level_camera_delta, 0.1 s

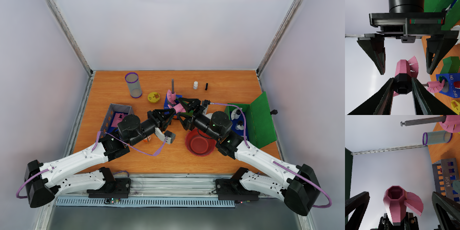R 23 649 414, -77 2 64, -6 99 -11, 91. L -15 637 378, 79 11 61, -7 99 -9, 27. Camera 966, -1 86 51, 100 1 0

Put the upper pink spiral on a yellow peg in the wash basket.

R511510495499502495501 L461520518480490503494
